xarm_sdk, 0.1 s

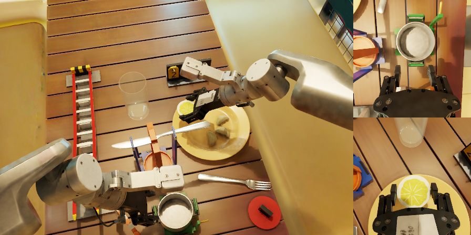R 537 -33 98, 31 60 -74, 89 -46 0, 57. L 284 105 132, 0 -43 -90, -100 -1 1, 47. Camera 113 78 809, 49 -9 -87, -18 -98 0
right.set_servo_cartesian([537.3, -32.6, 97.7, -179.6, -42.6, 62.3])
right.set_gripper_position(699)
left.set_servo_cartesian([284.0, 104.8, 132.0, 179.5, -25.3, -89.4])
left.set_gripper_position(569)

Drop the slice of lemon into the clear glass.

right.set_servo_cartesian([556.7, -0.4, 140.0, -179.9, -43.4, 61.0])
right.set_gripper_position(578)
left.set_servo_cartesian([308.6, 104.5, 178.0, 180.3, -37.2, -87.3])
left.set_gripper_position(565)
